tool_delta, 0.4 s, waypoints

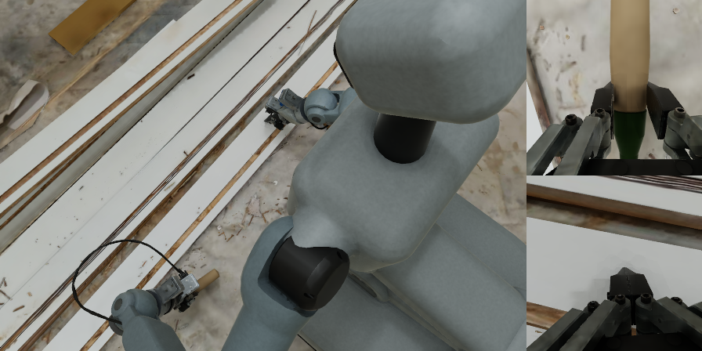R 6 1273 606, -53 82 23, 40 0 92, 0. L -209 1238 37, 29 94 19, 60 -2 -80, 26. Camera 1312, 0 95 30, 100 0 0

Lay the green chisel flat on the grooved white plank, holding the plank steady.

R490500502500498500500 L475380471505499494474
